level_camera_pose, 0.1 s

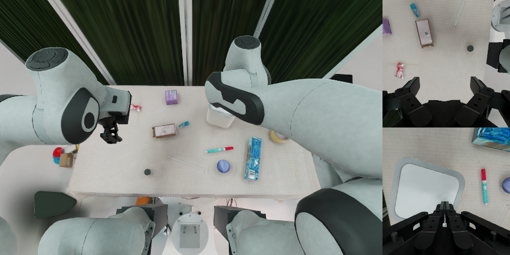R 153 668 393, 0 100 -1, -3 -1 -100, 2. L -247 559 236, 2 100 2, 0 2 -100, 85. Camera 873, 0 92 39, 100 0 0
R538667348500600499497499400002 L438640309502600502500502400085

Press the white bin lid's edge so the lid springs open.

R538670348500600500497500400000
